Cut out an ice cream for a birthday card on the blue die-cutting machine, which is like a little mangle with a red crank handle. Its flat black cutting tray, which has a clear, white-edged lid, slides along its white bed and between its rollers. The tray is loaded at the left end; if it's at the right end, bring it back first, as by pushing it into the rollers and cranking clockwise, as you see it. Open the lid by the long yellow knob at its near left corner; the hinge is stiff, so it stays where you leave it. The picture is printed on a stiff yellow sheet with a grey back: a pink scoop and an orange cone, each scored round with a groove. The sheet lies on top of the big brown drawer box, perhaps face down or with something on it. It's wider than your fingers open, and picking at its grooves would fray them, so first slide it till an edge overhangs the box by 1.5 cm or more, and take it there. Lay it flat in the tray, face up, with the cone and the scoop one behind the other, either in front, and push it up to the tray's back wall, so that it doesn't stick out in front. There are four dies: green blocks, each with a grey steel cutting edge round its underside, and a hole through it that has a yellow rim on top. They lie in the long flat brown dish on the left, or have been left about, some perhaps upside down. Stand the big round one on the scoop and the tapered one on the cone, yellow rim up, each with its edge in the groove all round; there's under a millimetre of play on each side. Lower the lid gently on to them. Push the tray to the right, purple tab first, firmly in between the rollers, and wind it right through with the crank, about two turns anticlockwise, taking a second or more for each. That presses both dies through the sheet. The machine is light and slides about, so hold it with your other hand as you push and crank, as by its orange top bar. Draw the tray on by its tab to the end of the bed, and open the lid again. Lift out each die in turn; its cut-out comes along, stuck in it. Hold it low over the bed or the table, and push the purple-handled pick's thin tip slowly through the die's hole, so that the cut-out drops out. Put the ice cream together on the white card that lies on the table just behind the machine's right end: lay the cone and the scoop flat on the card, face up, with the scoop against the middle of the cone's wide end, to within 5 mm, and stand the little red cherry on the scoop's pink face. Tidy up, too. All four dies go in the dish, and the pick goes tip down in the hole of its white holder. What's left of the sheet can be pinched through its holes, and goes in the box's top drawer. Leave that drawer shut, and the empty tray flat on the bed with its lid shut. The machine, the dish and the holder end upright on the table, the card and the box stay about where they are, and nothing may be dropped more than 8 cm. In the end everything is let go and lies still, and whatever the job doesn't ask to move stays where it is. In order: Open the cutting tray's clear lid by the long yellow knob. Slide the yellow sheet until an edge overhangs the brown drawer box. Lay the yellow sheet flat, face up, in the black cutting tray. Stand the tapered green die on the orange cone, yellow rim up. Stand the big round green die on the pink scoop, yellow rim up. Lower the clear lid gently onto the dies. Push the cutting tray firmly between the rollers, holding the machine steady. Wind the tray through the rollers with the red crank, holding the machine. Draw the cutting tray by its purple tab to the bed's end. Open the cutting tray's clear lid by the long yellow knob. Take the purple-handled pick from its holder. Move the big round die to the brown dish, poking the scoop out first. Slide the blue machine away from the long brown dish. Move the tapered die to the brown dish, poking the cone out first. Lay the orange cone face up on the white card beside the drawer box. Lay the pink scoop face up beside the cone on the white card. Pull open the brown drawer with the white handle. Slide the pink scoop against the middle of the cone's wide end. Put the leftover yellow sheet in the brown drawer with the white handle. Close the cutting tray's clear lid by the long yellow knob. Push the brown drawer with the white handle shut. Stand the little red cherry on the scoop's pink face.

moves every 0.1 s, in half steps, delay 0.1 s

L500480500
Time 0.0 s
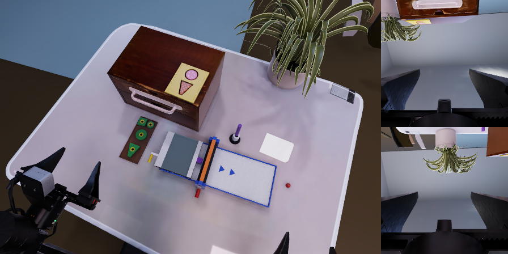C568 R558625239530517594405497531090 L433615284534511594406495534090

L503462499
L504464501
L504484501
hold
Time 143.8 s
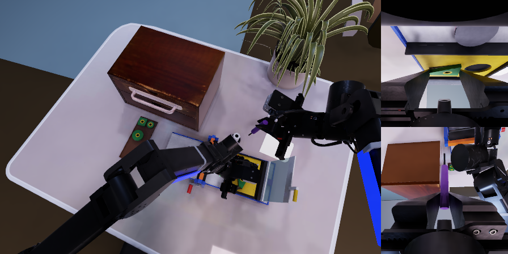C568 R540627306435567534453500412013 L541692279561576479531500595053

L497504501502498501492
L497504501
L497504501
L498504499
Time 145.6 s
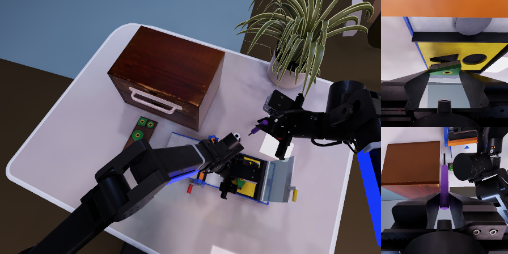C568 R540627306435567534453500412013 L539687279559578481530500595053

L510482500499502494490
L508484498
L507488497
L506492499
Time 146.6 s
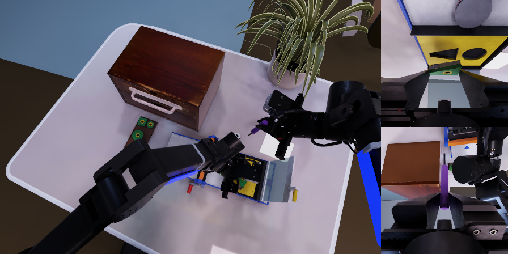C568 R540627306435567534453500412013 L540684279561577480531500595053

L493458495
L486440488
L477432487
L472436488
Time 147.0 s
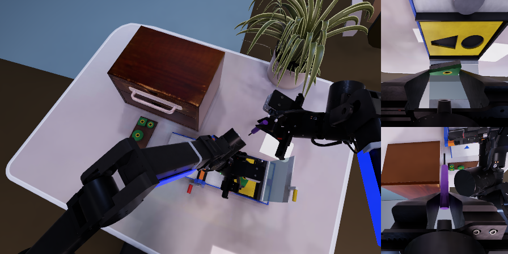C568 R540627306435567534453500412013 L539675279562576481531499595053

L452452492
L435464499
L442476504
L440484510
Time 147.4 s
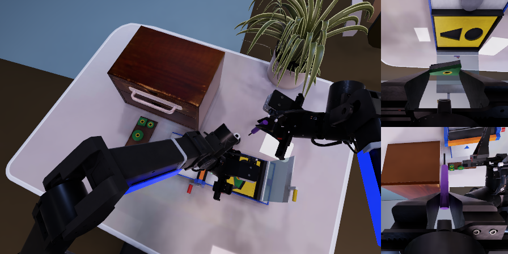C568 R540627306435567534453500412013 L531665277562576480530500595053

L432488512
L424488511
L448492508
L449498511499504502490
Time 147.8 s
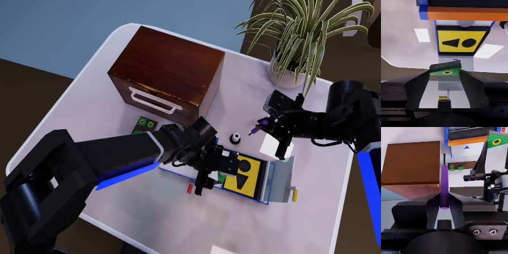C568 R540627306435567534453500412013 L517661281562577481529500596053

L439502512499506502490
L424502519499506502490
L445502516
R485506497501498503490 L448504513500506500490
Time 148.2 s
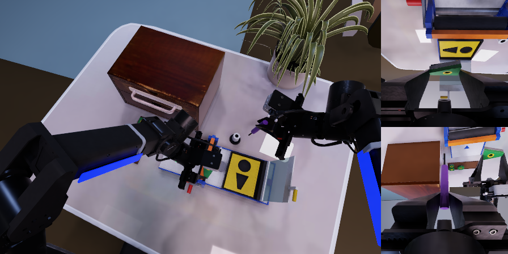C568 R540627306435567534453500412013 L507661284561577480531500595053

R471512497504496505490 L439506512498508499490
R460514495504494508490 L424508519499506502490
R468504497504496508490 L444506515
R458508498505494511490 L451514512500506500490
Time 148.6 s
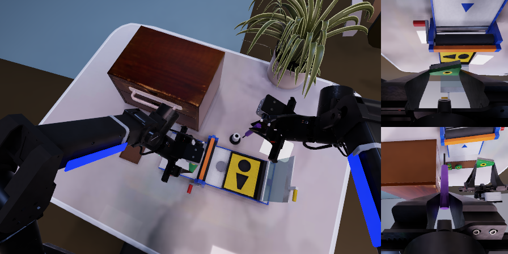C568 R534630305432565533456499410013 L495662289560577479533500595053

R441518494507492514490 L447522514498508499490
R424524491509490516490 L432534522497506501490
R447512496507492512490 L452526511
R452508499509494511490 L466530508
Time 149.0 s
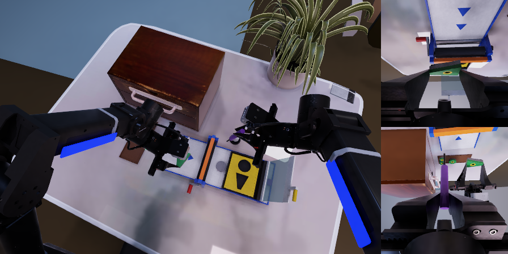C568 R525635303426559531460498408013 L486666293561576479535499594053

R445516496508492513490 L466540511
R427526494508490517490 L455552520
R445514496505492513490 L465536515
R453524495507494512490 L479534510
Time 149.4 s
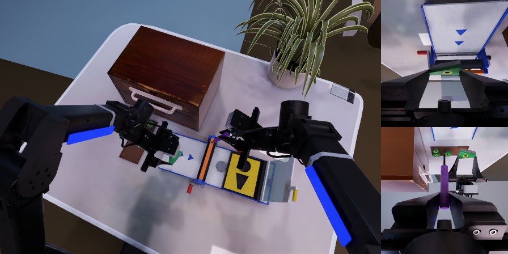C568 R514638302420552529465499406013 L480673297560576478535499594053

R450534492507494512490 L484542509
R436542491505492513490 L480552511
R453524495505494511490 L484534506
R463532494504498505490 L495530504
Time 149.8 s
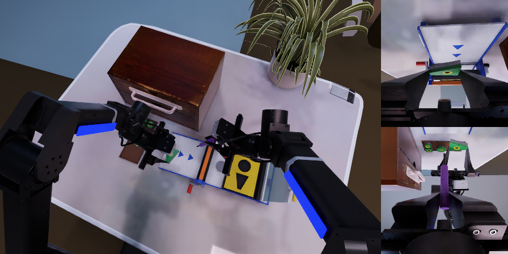C568 R503645300415545527470499405013 L476681300560576477536499593053

R464546492 L501536503
R461554490 L499542502
R460558492 L498538499
R466554496 L500532500
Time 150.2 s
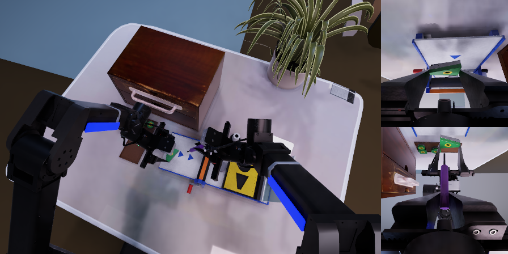C568 R497654299414543527470500405013 L476687302561576478536499593053

R471552497 L501528498
R481534499 L501520496
R483524503 L500512493
R481520506 L500506490
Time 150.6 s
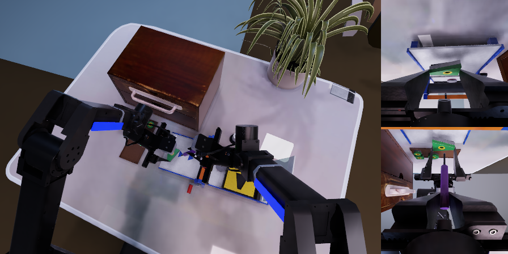C568 R493660298414543527470500405013 L477690303561576478536498593053

R479522505 L497506491
R482518505 L497506491
R487512508 L498506489
R489508509 L498504492
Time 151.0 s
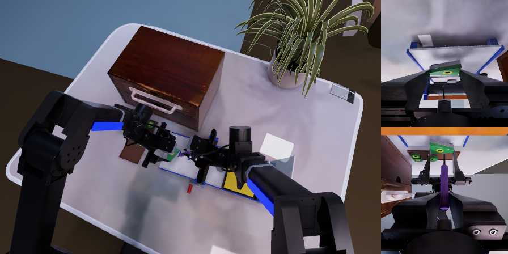C568 R489664298414544527470500405013 L477690303561576478536499593053

R488510507 L497502493
R488510507 L499502494
R487510508
R493508507
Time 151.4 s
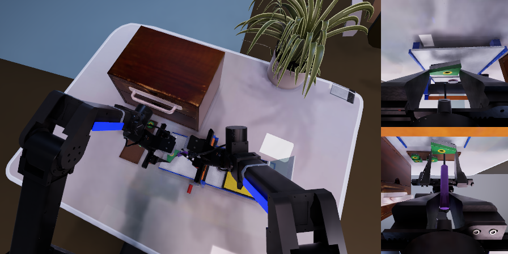C568 R487666299414544527470500405013 L477690302561576477536500593053

R497504505
R499502504
R499502504
hold
hold
